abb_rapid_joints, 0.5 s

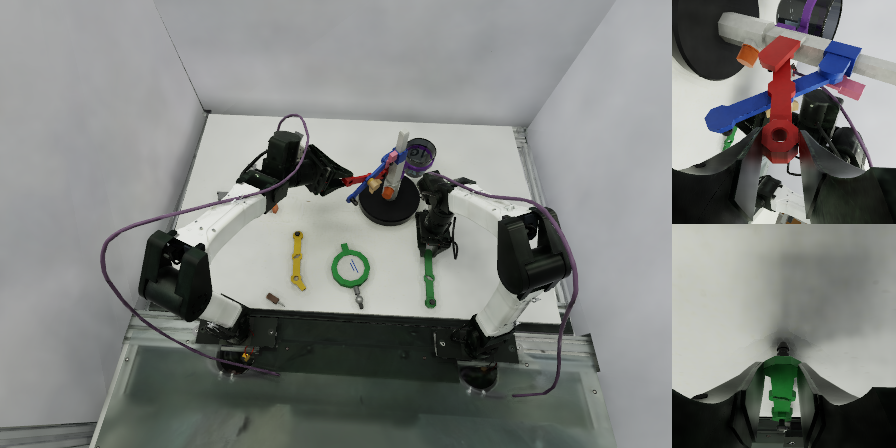R joints 22 102 64 -52 0 19, 247 -197 34, 0 0 -100, 3 -100 0, 28. L joints -23 84 62 -10 24 -75, 347 52 229, 56 -68 -48, 29 -38 88, 29. Camera -159 42 930, 47 3 -88, 6 -100 0
T_ROB_R: MoveAbsJ [21.9,101.8,63.7,-52.2,0.0,19.4], vmax, fine, tool0;
T_ROB_R: g_MoveTo 28.3;
T_ROB_L: MoveAbsJ [-23.4,83.8,61.8,-10.2,24.4,-74.5], vmax, fine, tool0;
T_ROB_L: g_MoveTo 28.8;

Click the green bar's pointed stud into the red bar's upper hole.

T_ROB_R: MoveAbsJ [24.1,92.6,67.4,-62.4,0.0,22.3], vmax, fine, tool0;
T_ROB_R: g_MoveTo 0.0;
T_ROB_L: g_MoveTo 0.0;
